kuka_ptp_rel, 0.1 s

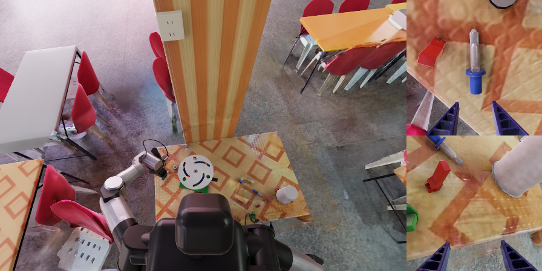R joints 18 -58 72 -110 62 83 7, 106 -392 70, 72 -42 -54, -9 -84 53, 54. L joints -62 54 -77 -69 84 61 86, 401 280 68, 1 -5 -100, -46 -89 4, 37. Camera 37 -32 1314, 48 2 -88, 0 -100 -2

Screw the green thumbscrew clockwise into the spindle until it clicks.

R: PTP_REL {A1 -0.07, A2 0.59, A3 0.46, A4 0.52, A5 0.95, A6 -0.23, A7 0.37}
R: GRIP(54.3)
L: GRIP(37.7)
